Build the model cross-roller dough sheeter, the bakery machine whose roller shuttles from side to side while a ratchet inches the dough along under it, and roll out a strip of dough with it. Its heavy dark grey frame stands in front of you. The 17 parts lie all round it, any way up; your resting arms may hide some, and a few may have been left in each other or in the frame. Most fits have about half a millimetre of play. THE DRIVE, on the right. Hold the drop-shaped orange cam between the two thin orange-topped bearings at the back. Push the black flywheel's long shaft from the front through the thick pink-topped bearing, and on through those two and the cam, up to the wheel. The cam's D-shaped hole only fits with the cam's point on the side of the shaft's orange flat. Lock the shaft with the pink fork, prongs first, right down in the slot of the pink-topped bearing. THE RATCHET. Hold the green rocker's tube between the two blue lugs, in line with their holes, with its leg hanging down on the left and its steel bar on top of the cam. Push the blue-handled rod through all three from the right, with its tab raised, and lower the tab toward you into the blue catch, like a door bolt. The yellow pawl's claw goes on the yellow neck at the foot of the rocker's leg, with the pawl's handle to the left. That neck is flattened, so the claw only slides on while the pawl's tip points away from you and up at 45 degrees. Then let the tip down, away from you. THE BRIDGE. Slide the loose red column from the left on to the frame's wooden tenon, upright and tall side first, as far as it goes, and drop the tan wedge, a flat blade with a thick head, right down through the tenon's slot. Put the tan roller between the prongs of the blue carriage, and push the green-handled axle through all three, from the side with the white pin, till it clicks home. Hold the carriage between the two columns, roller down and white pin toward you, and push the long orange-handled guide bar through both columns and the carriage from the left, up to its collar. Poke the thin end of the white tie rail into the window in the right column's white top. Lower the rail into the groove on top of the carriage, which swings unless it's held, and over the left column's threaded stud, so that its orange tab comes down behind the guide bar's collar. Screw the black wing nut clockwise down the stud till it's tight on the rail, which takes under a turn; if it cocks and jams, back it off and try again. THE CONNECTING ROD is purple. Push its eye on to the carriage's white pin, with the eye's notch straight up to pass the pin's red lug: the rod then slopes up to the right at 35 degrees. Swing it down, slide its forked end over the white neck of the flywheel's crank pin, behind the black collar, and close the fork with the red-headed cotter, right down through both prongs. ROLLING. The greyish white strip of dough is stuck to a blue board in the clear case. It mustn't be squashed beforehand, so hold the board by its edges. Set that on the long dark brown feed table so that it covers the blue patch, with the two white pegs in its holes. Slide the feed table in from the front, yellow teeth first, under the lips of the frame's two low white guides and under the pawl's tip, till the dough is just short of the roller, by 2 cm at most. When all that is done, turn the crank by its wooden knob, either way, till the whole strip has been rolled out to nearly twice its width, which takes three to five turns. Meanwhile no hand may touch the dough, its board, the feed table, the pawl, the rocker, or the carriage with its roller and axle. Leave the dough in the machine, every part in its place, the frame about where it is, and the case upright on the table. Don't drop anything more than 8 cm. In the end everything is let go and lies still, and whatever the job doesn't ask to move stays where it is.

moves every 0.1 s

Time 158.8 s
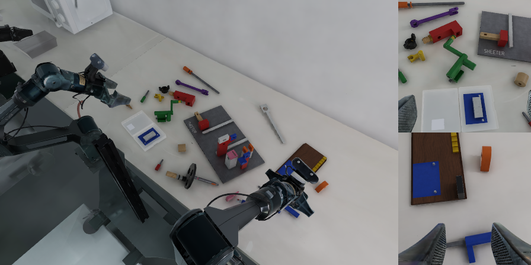C554 R580696332549578539560502420042 L439665407562568539561490421100

R531514509505506496500
R538515512505506494500
R529508510505505495500
R530509510505504494500
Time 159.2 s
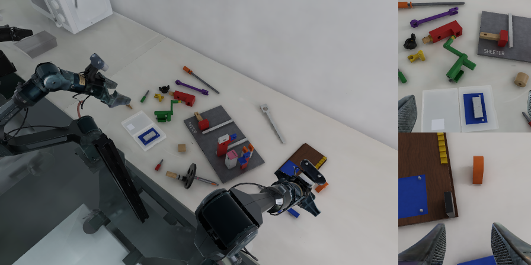C554 R589702335553576538557502418042 L439665407562568539561490421100

R530511511505504494500
R532512511505504493500
R529509510505503494500
R520503506504503495500
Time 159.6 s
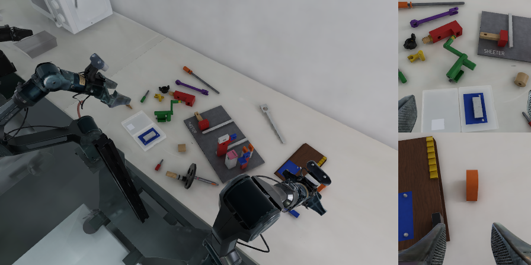C554 R598707338558572539555501416042 L439665407562568539561490421100

R516502505503502496500
R514503505503502496500
R514504505503502496500
R512502504503502496500
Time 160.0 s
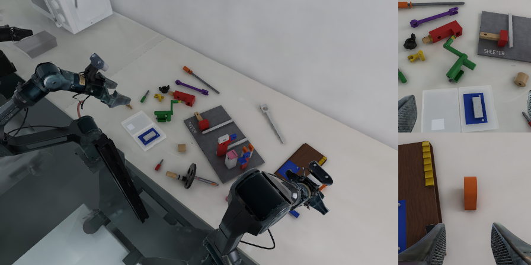C554 R601710340560570539554501416042 L439665407562568539561490421100

R511500503503502496500
R511500503503502496500
R511500502503502496500
R511500502502502497500
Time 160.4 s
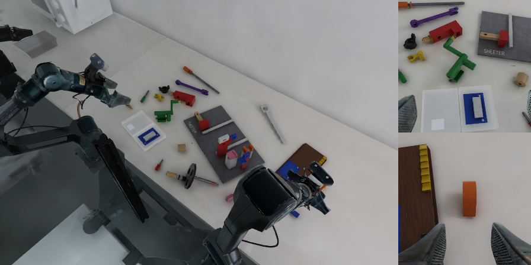C554 R604712341561568540554500416042 L439665407562568539561490421100

R509499502502502497500
R506497501502501498500
R504496500502501498500
R503495500502502498500
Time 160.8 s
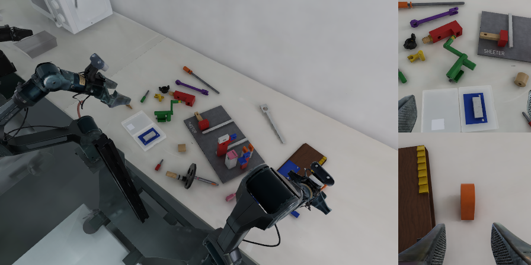C554 R605713341562568540554499416042 L439665407562568539561490421100

R503495500502502498500
R503495500502501498500
R502496500
R501497500
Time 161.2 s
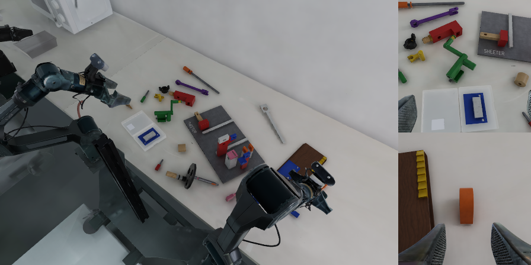C554 R606712341563566540554500416042 L439665407562568539561490421100

hold
hold
hold
R507505505
R513510509501500500500
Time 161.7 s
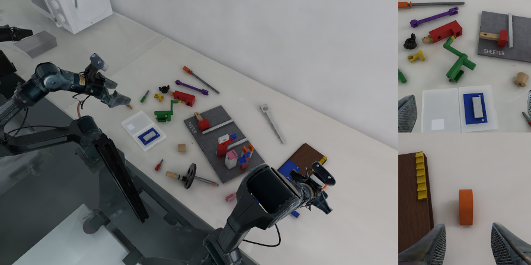C554 R607712342564566540553500415042 L439665407562568539561490421100

R516512511
R515512510
R512511508501499500500
R510510507
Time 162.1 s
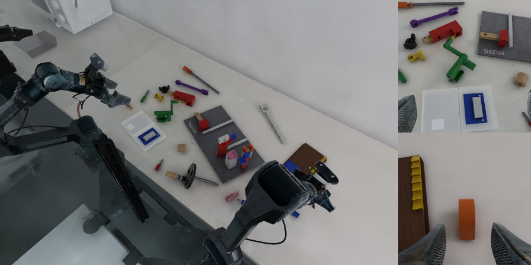C554 R611716344563566541553501415042 L439665407562568539561490421100

R509508506
R507507505
R506506504
R506507504
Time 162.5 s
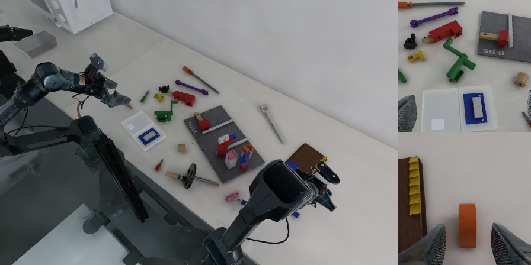C554 R613718346563565541554501416042 L439665407562568539561490421100

R507507505
R506506504
R504504503
R502503501
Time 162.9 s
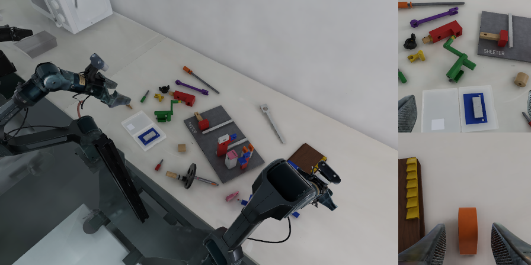C554 R614719347563565541554501416042 L439665407562568539561490421100

R501502501
R501502501
R501502501
R501502501
hold
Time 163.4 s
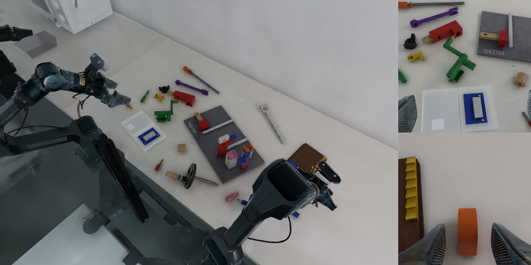C554 R615719347563565541554501416042 L439665407562568539561490421100

hold
hold
hold
R500500500500500499460
R500500500500500499460
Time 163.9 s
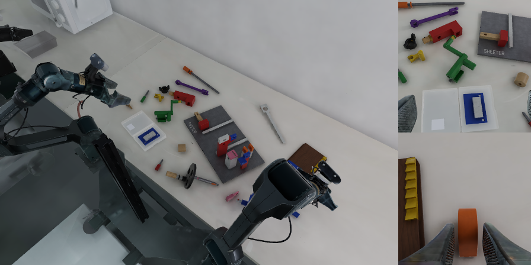C554 R615719347563565541554501416022 L439665407562568539561490421100

R499500500500500500473
R499501500500500500484
R499501499500500500484
R499500499500500500484
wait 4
R499490500 L508508495496504502460
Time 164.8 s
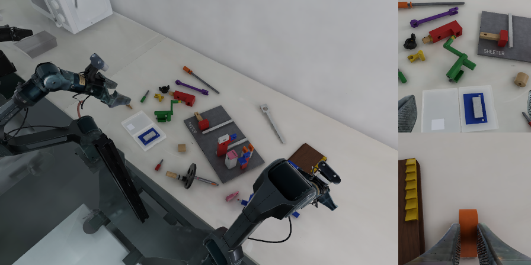C554 R615719347564565542554501416016 L439665407562568539561490421093

R499480500 L516515491492507503460
R495474505497497500490 L525523485488511505460
R492471511494494500490 L530527482486514505461
R494477511495494499490 L524520486490511503473
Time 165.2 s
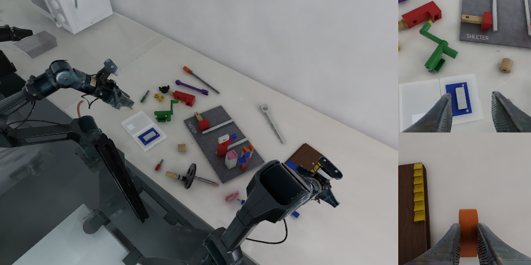C554 R613713348562567541556498417016 L446671403561576522552483417032

R489481517493490499490 L525519485490511501490
R484483521491486499490 L527521483489511502500
R486485519492487499490 L523519486491510502500
R484485519492487499490 L525519484490511502500
